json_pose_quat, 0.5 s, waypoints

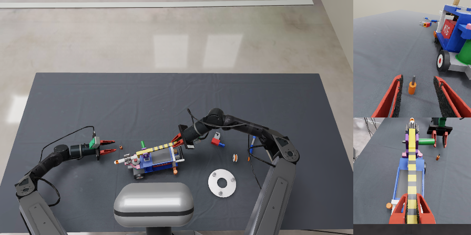R 427 -44 229, -18 68 -71, 97 26 1, 14. L 479 257 65, 21 -95 -23, -97 -23 9, 39. Camera 65 -30 1208, 45 -3 -89, -3 -100 2
{"right": {"position": [0.427, -0.044, 0.229], "rotation": [0.299, -0.562, -0.734, -0.235], "gripper": 0.014}, "left": {"position": [0.479, 0.257, 0.065], "rotation": [0.412, 0.634, -0.462, 0.464], "gripper": 0.039}}

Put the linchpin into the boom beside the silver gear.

{"right": {"rotation": [0.299, -0.562, -0.735, -0.235], "gripper": 0.000}, "left": {"position": [0.477, 0.273, 0.025], "rotation": [0.367, 0.636, -0.471, 0.488], "gripper": 0.038}}
